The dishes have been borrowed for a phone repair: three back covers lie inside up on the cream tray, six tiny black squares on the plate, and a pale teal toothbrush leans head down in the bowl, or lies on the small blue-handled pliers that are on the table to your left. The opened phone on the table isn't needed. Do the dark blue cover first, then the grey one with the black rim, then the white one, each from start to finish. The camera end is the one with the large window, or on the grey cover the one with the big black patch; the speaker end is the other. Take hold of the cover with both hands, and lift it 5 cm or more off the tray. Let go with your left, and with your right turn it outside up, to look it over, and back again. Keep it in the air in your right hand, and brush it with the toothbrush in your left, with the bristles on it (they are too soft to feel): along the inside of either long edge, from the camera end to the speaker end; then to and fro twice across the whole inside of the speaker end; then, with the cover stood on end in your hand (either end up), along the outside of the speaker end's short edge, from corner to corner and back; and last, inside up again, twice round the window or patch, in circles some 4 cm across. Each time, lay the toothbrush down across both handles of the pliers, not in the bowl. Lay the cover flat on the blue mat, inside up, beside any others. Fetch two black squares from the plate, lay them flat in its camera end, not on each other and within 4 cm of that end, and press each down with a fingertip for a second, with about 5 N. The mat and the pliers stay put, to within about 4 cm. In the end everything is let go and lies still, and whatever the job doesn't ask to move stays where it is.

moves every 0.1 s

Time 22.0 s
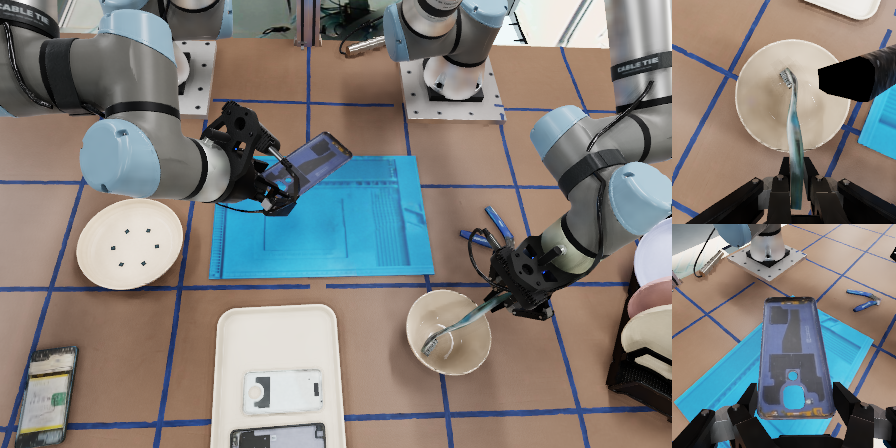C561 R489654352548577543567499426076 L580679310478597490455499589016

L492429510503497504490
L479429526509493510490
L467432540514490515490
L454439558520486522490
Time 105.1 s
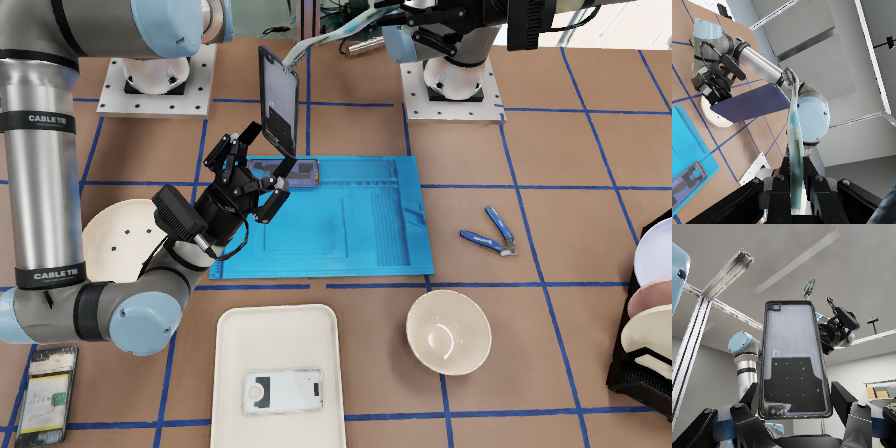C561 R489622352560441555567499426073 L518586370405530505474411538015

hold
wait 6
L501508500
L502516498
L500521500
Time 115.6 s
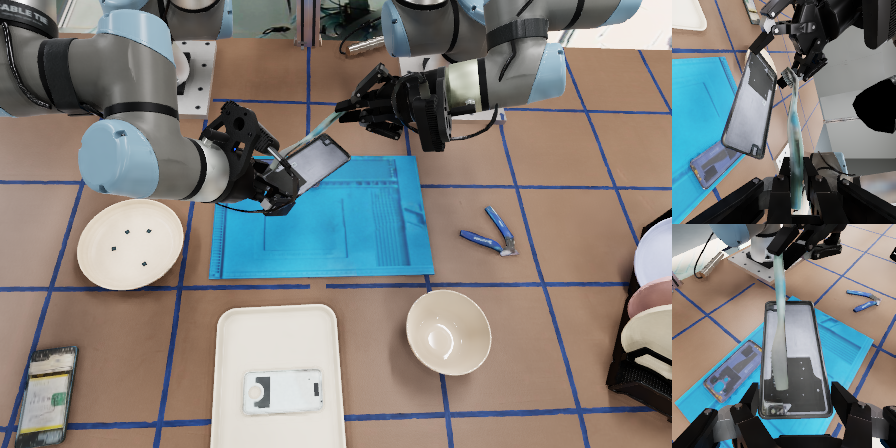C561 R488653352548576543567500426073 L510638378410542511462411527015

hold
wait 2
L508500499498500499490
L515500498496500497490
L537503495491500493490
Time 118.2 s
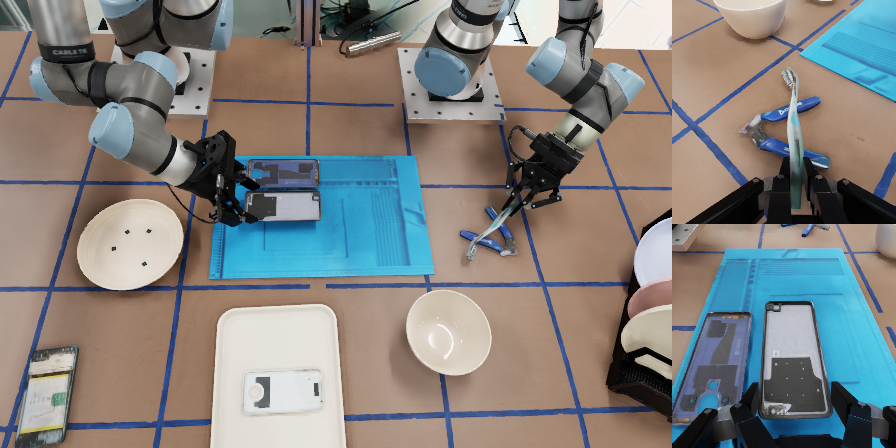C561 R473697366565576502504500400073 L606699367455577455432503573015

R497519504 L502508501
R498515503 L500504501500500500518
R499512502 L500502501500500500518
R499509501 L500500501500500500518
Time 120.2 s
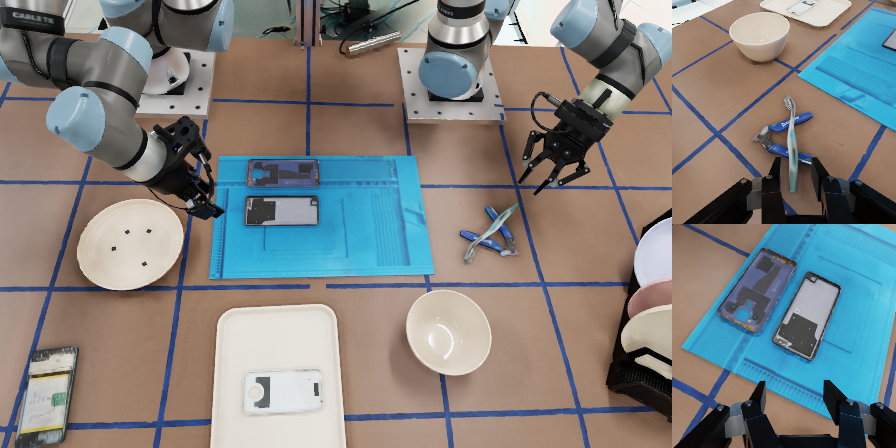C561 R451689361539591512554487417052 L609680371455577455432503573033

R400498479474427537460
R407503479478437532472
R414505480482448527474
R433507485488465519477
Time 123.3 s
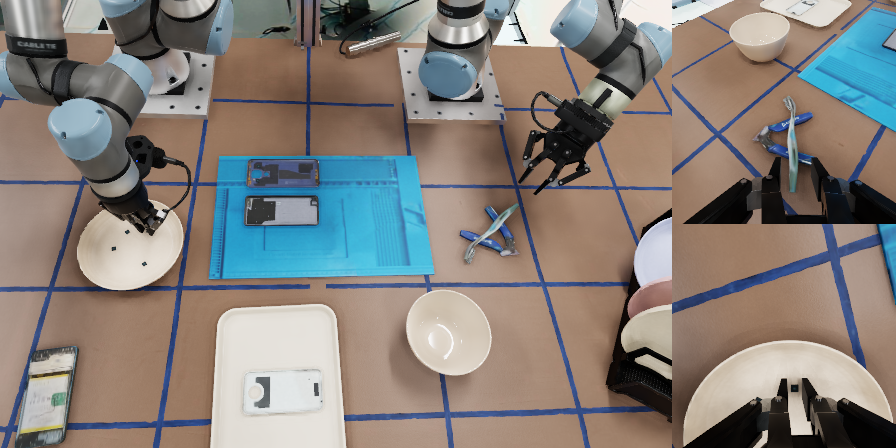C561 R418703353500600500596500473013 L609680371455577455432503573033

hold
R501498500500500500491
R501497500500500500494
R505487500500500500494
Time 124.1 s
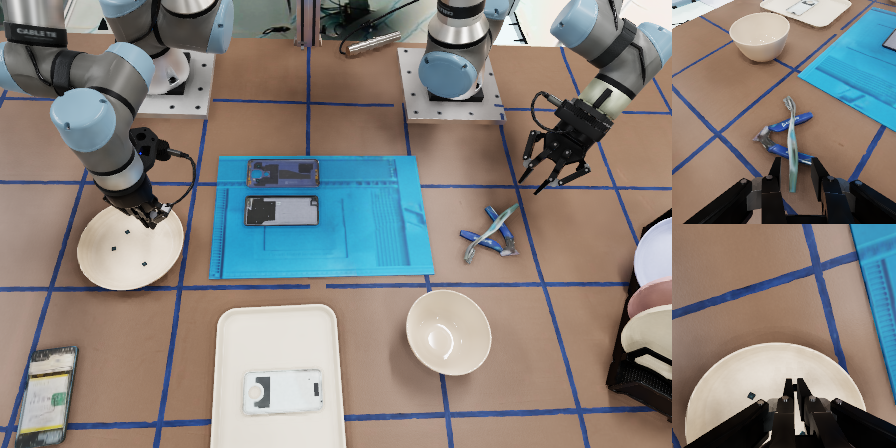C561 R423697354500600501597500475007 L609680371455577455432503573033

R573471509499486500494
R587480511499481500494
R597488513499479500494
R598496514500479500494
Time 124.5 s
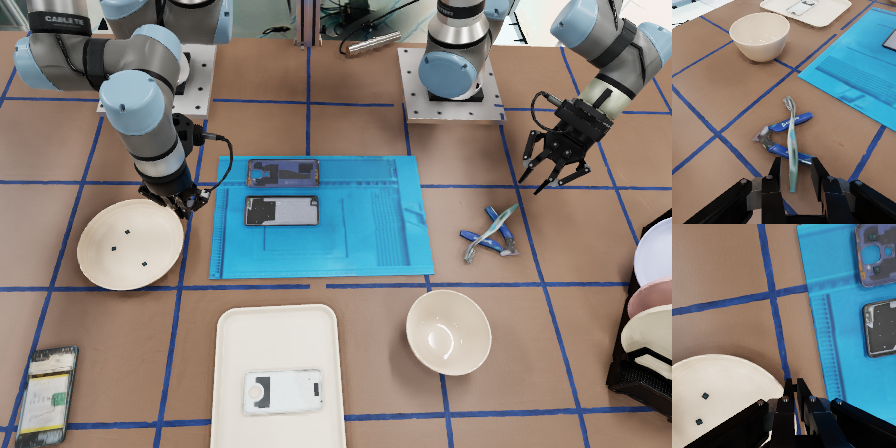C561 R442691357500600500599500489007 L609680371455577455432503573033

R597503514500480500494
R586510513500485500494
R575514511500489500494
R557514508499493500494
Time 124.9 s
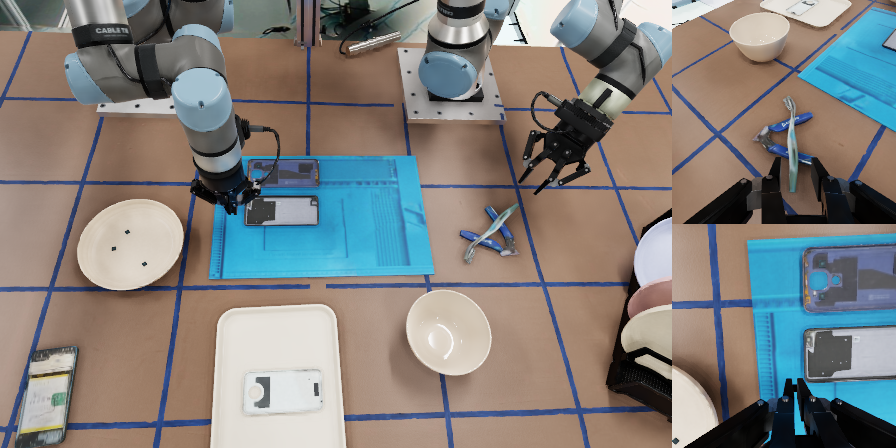C561 R463693361500600500600500502007 L609680371455577455432503573033

R542512506499496500494
R527509503
R515505502
R508502500
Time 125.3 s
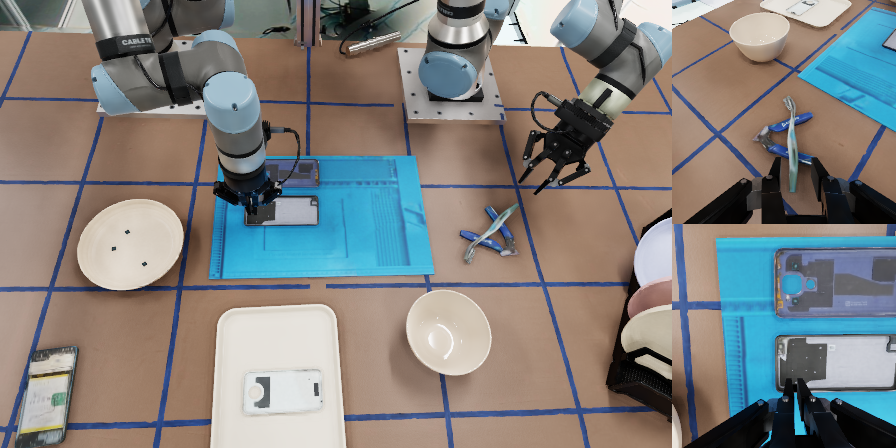C561 R471696362500600500600500505007 L609680371455577455432503573033

R504501500
R502500499
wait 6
R500502500
R499505500
R499510499
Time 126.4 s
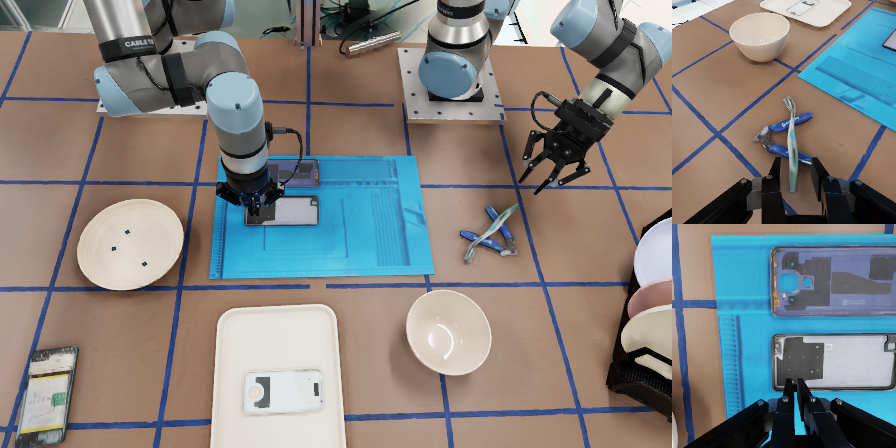C561 R472696362500600499600500505007 L609680371455577455432503573033

R499515499
R498517500
R498518500
R498514500
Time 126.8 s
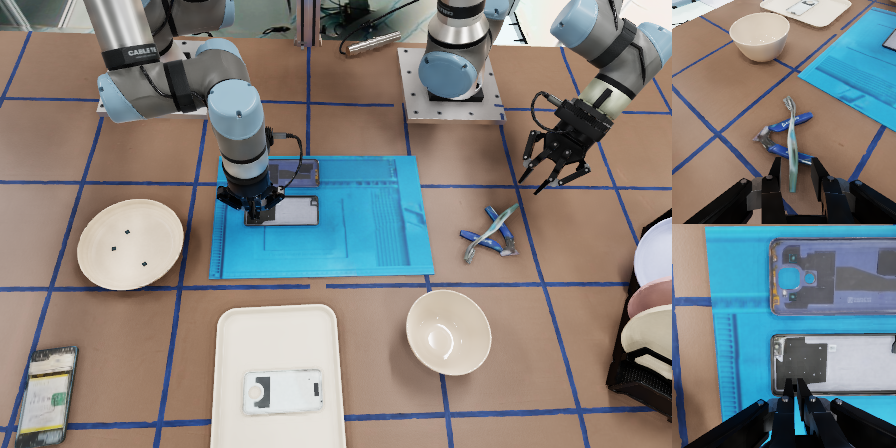C561 R472699362500600499600500505007 L609680371455577455432503573033

R499511501
R499507501
R499505501
R499503501501501500514
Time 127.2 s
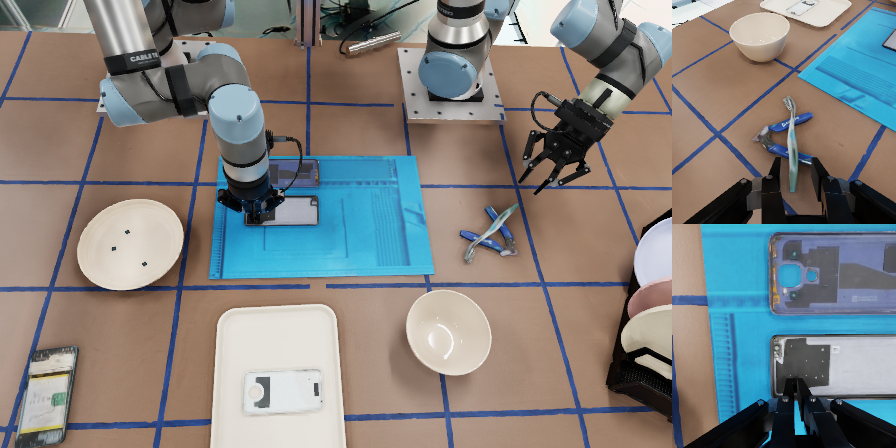C561 R472701362500600499600500505007 L609680371455577455432503573033

R499502501501501500511
R499501501501501500511
R499501501501501500511
R499498500500500500508
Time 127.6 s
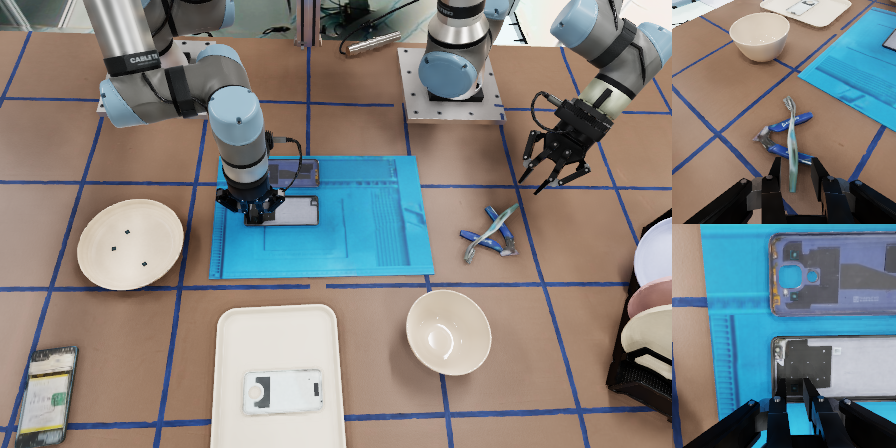C561 R471702362500600500600500504018 L609680371455577455432503573033

R499495499
R491484495
R484474491499501500500
R464466481499509500500
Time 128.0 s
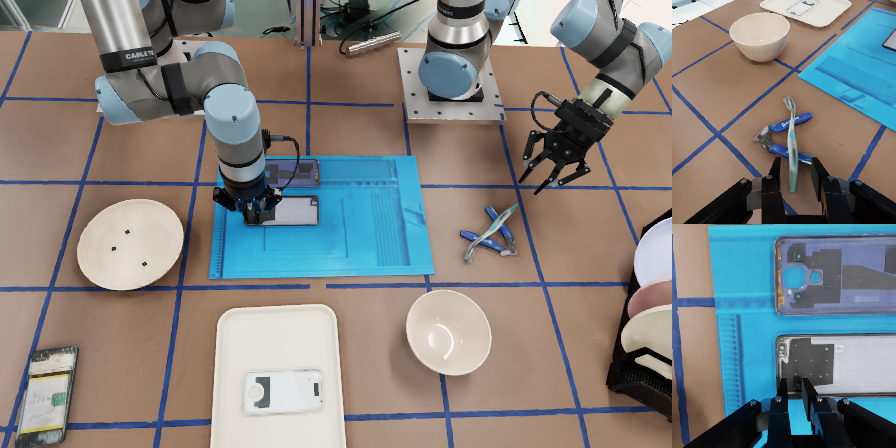C561 R470699361500600500600500504017 L609680371455577455432503573033

R447461473499516500500
R427467464500531500500
R412473457500544500500
R401482452500555500500
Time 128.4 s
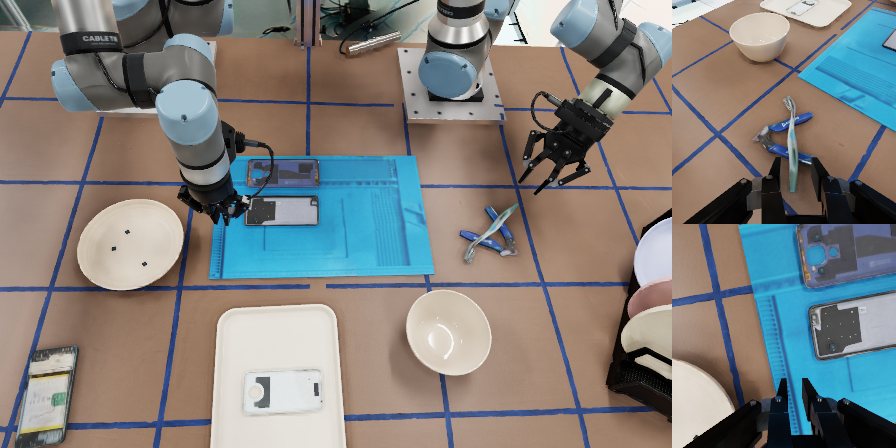C561 R454692353500600500598500481017 L609680371455577455432503573033

R395489449499561500500
R399495452499556500500
R406499455499548500500
R426502465500534500500
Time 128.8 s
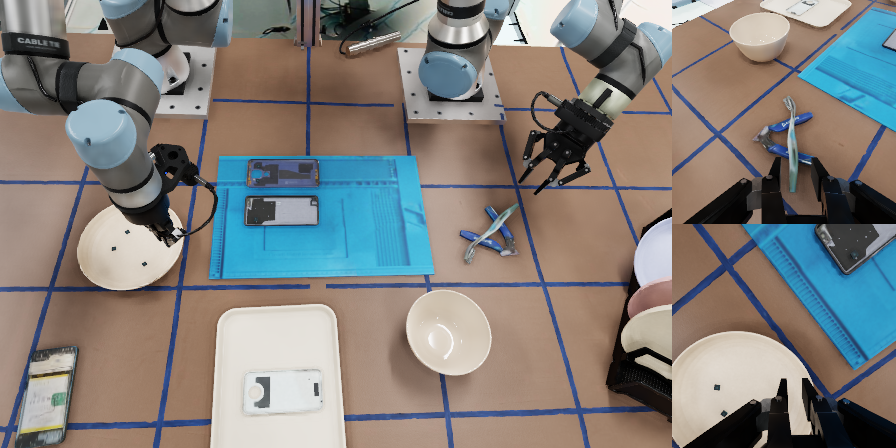C561 R431690340500600500579500439017 L609680371455577455432503573033

R445503474500522500500
R465502483500512500500
R480501490500506500500
R490500494
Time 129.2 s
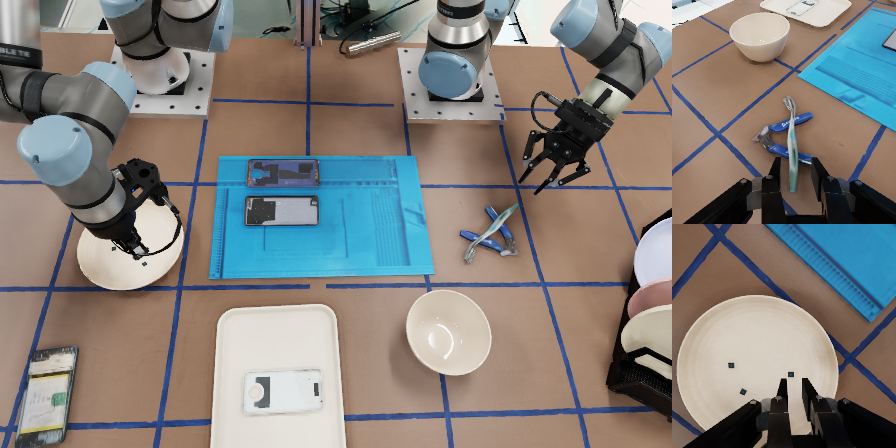C561 R421691335500600500570500429017 L609680371455577455432503573033

R495500497
R498499498
hold
hold
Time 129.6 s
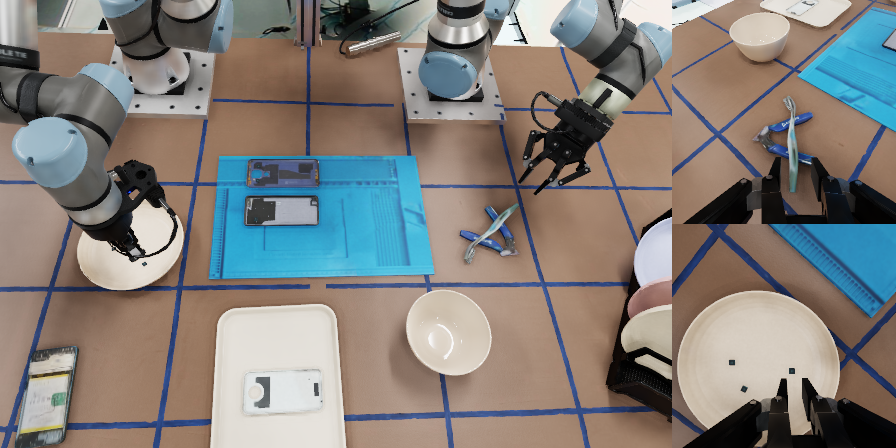C561 R420691335500600500570500428017 L609680371455577455432503573033

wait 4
R500503500
R500507500
R500515500
R501524501
R501530501
R501533502
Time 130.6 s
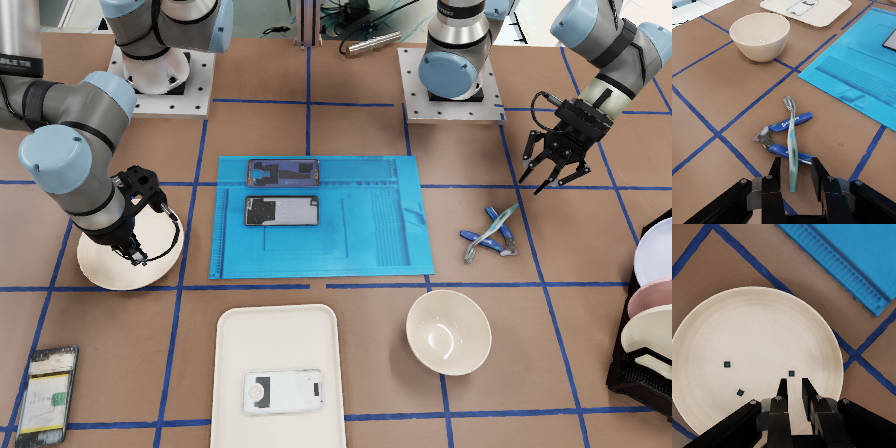C561 R420695334500600500570500428017 L609680371455577455432503573033

R501529501
R501524502
R501517501
R501512501
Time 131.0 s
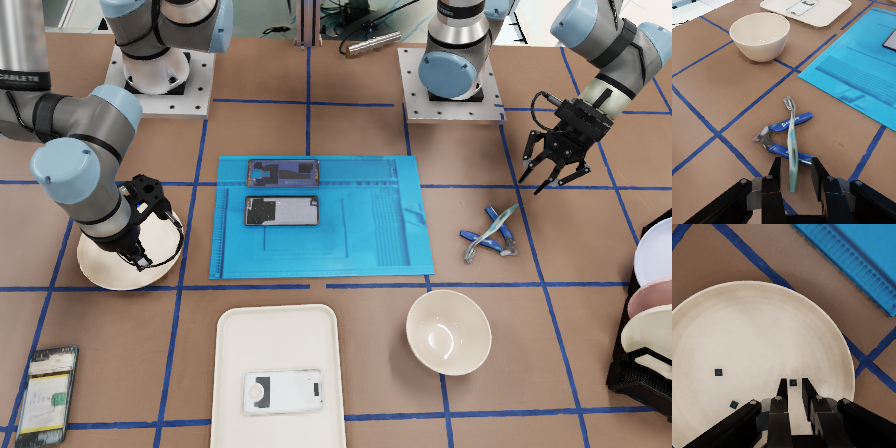C561 R420701334500600500570500428017 L609680371455577455432503573033

R501508501
R501505501
R500503501
R500502501
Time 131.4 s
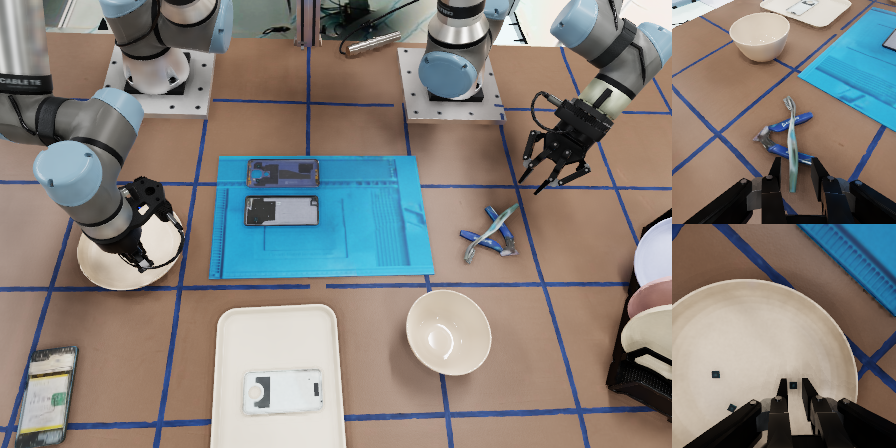C561 R420702334500600500570500428017 L609680371455577455432503573033

R500502501500500500483
R500501501500500500483
R500500501500500500483
hold
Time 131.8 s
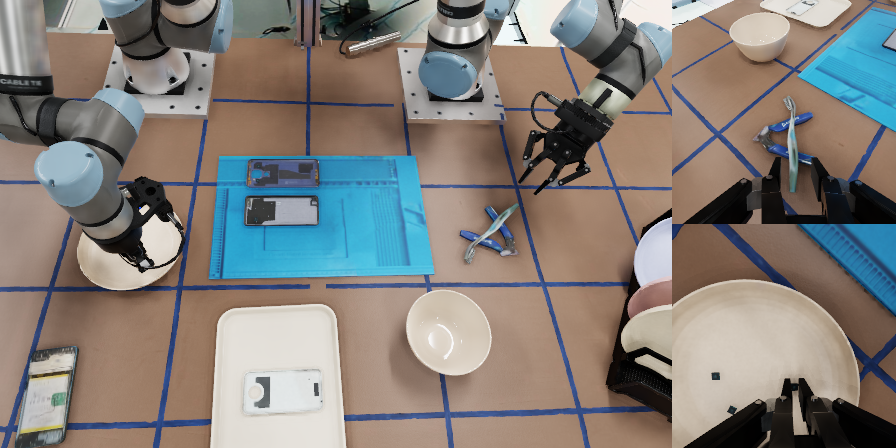C561 R420703335500600500570500428008 L609680371455577455432503573033

R500498501500500500491
R501496501500500500493
R505485504500499500493
R510475506500498500493
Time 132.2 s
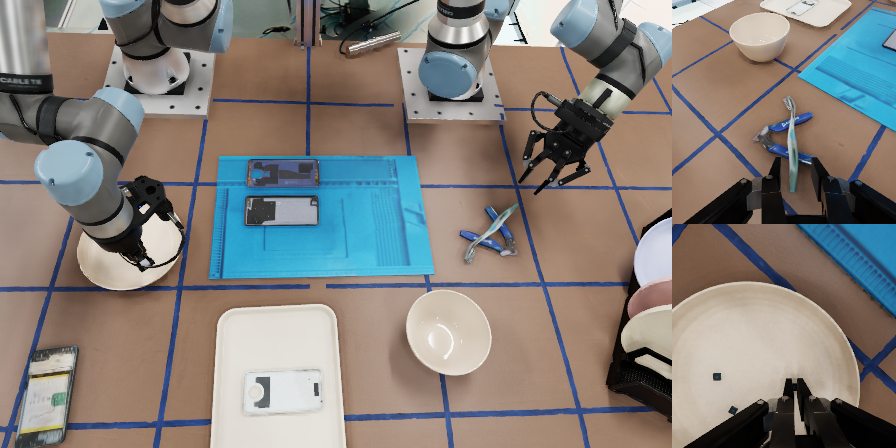C561 R420702335500600500570500428007 L609680371455577455432503573033

R525465516500491500493
R538460525500485500493
R558465537499472500493
R573474548500462500494
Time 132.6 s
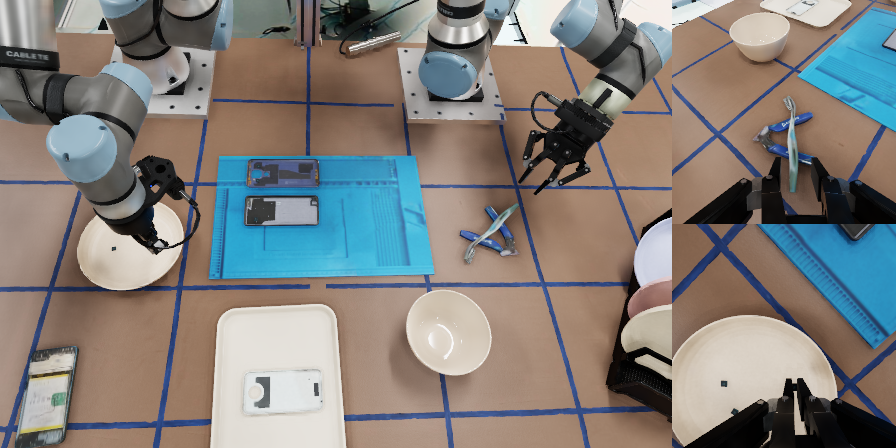C561 R428694341500600500578500437007 L609680371455577455432503573033

R585483557499452500493
R592490562500446500493
R593497563500447500493
R592503563500450500493
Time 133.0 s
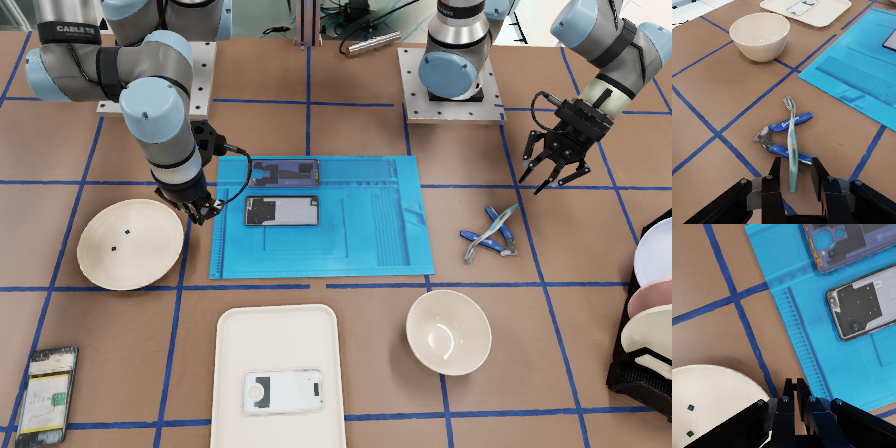C561 R449691355500600500597500474007 L609680371455577455432503573033

R581509556500461500493
R571514549499471500494
R554514537499482500493
R539513527499490500493
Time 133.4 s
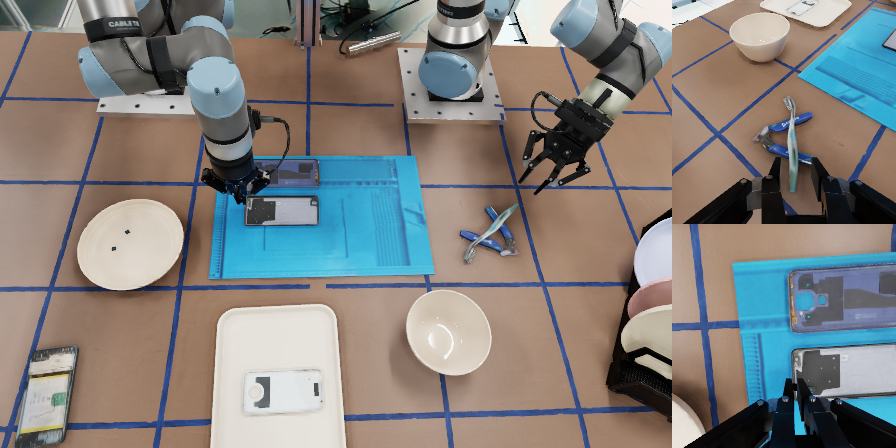C561 R466694368500600500600500501007 L609680371455577455432503573033

R525510517500495500494
R514506510
R507503505
R504501502
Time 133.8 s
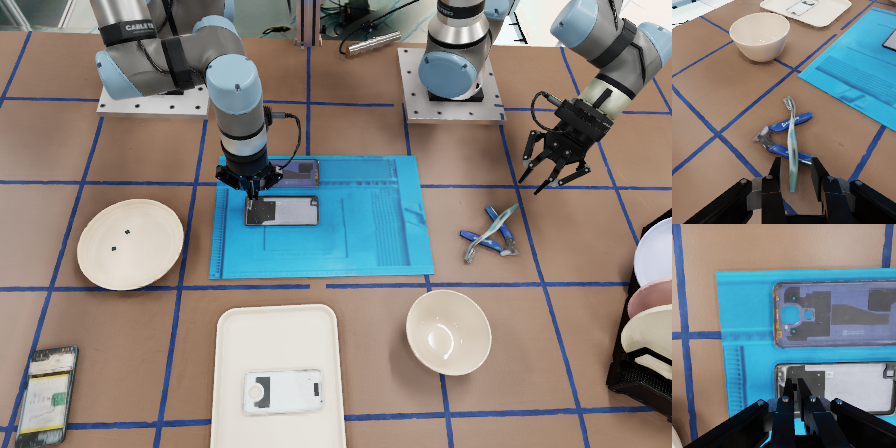C561 R471696371500600500600500504007 L609680371455577455432503573033

R502500501
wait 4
R500502499
R500505499
R500511500
R500515499
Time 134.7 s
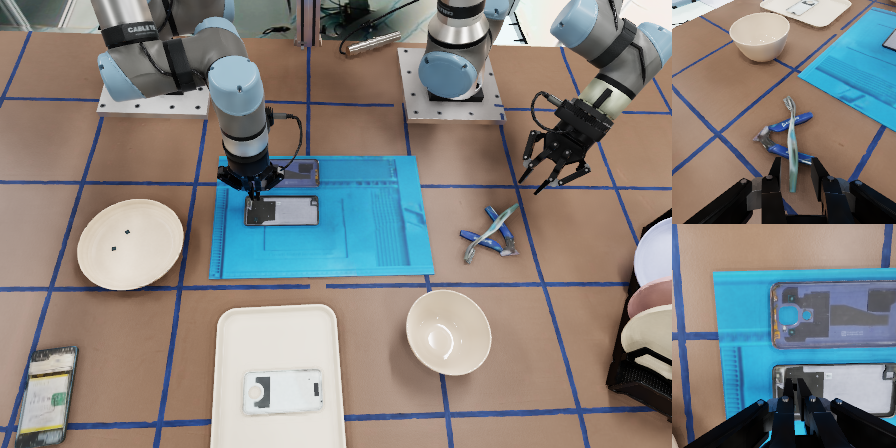C561 R471697371500600500600500504007 L609680371455577455432503573033

R499517500
R499517501
R499514501
R499510501
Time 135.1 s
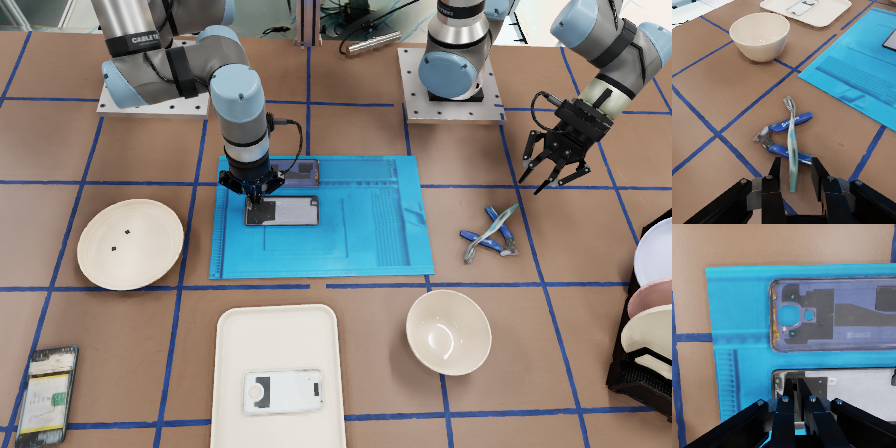C561 R471700371500600500600500504007 L609680371455577455432503573033

R499507500
R499504500
R499503500500500500514
R499502500500500500510
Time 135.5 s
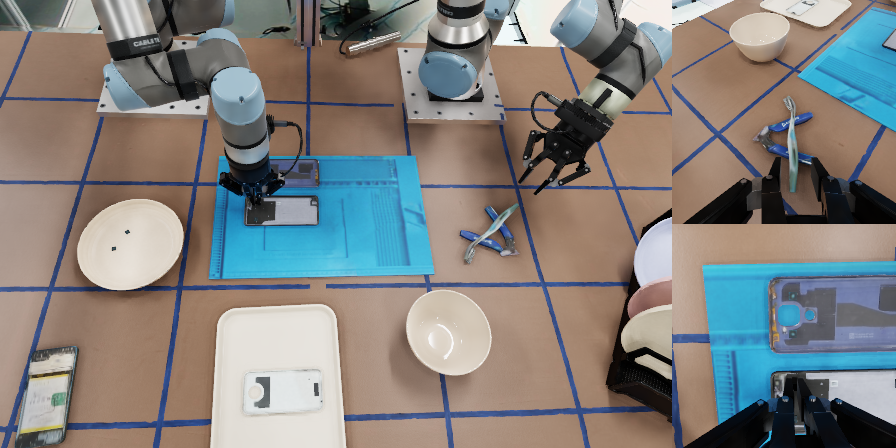C561 R471701371500600500600500504007 L609680371455577455432503573033

R499501500500500500510
R499501500500500500510
R499495500500500500508
R499490500
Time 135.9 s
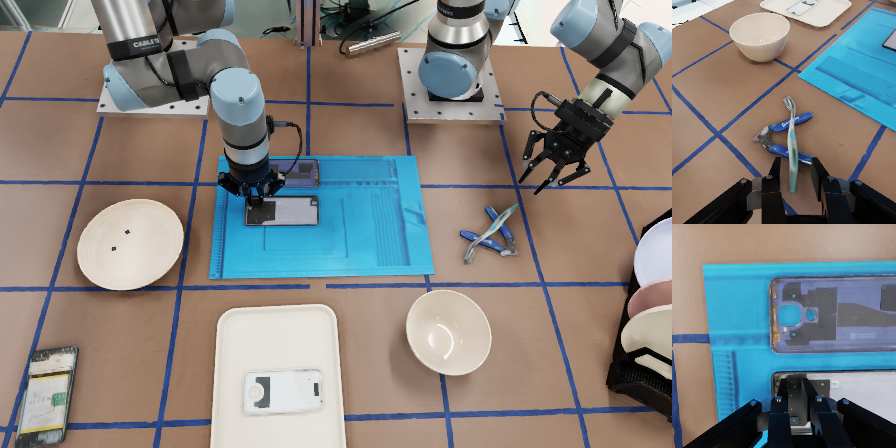C561 R471702371500600500600500504017 L609680371455577455432503573033

R505490501
R512491500
R513495499
R513499500
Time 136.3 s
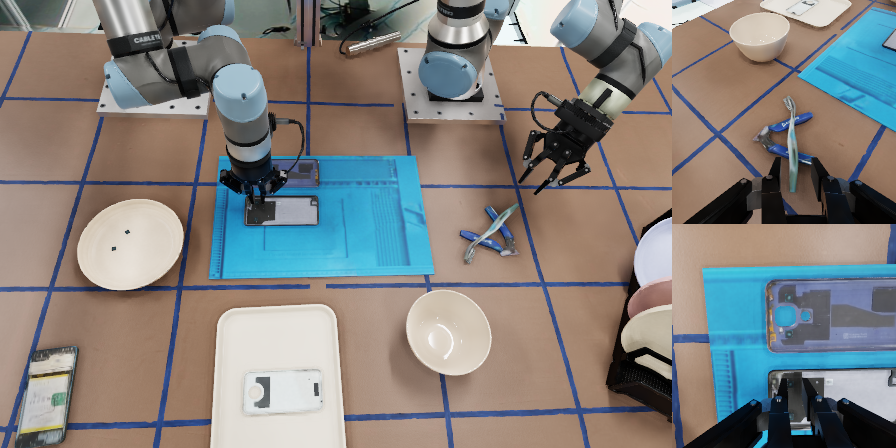C561 R473700372500600500600500504017 L609680371455577455432503573033

R509503500
R505505500
R503505499
R502504499
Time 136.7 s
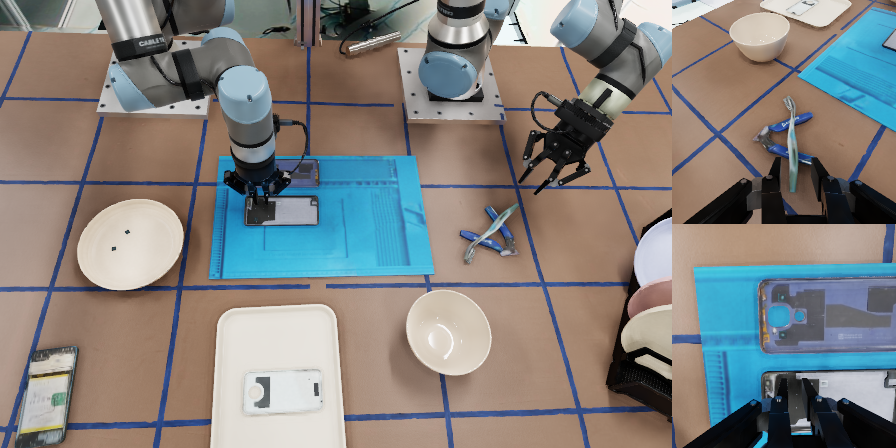C561 R474701372500600500600500504017 L609680371455577455432503573033

R501503500
R501503500
R501502500
hold
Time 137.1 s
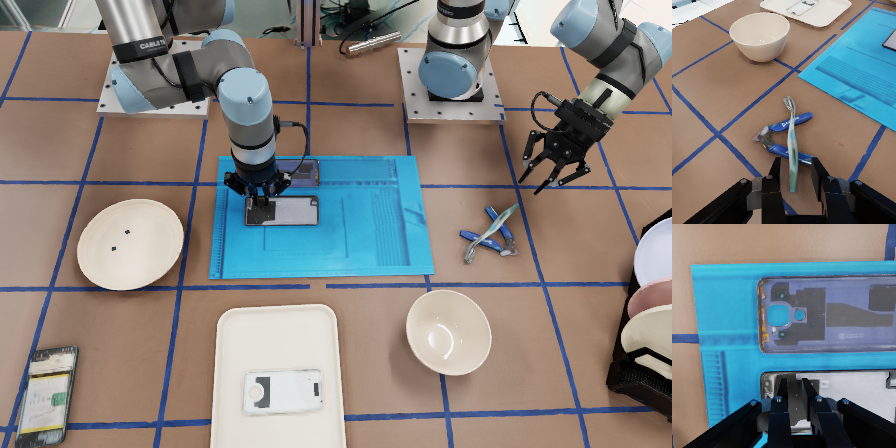C561 R474702371500600500600500504017 L609680371455577455432503573033

hold
hold
hold
hold
hold
hold
R500501501
hold
hold
hold
hold
R500500500
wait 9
R500499501
hold
R500498501
R500498502
R500498502
hold
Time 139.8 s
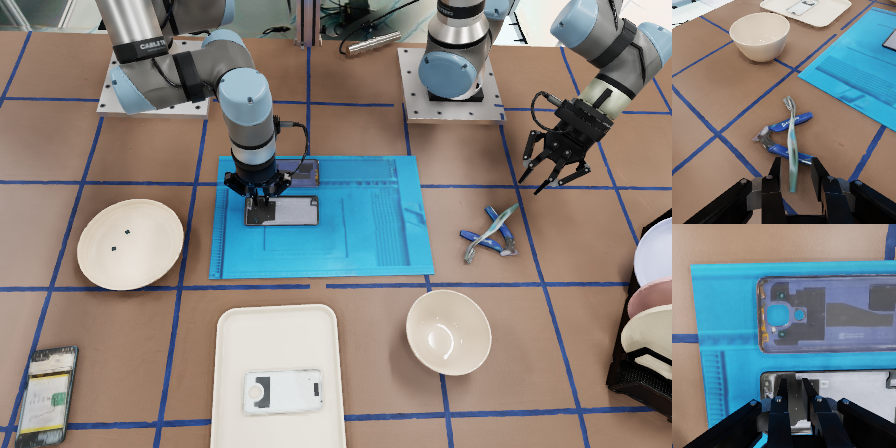C561 R474702372500600500600500504017 L609680371455577455432503573033

R500499501
R500500501
hold
R500501500
hold
hold
hold
hold
hold
hold
hold
R500501500
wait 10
R500501501
R500502501
hold
hold
R500500500
hold
hold
hold
hold
hold
hold
hold
hold
hold
R500499501
hold
R500498501
R500498501
R500498502
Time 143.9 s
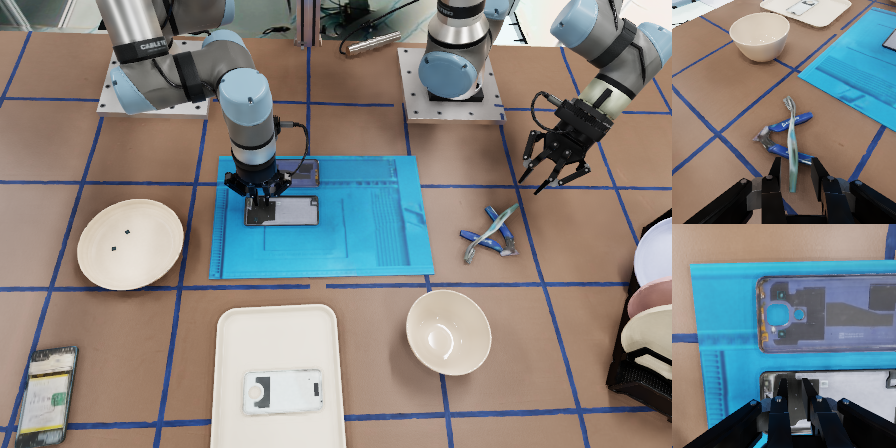C561 R474702371500600500600500504017 L609680371455577455432503573033

R500499501
hold
R500500501
hold
hold
hold
hold
hold
hold
hold
hold
R500501500
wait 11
R500495500
R500489500
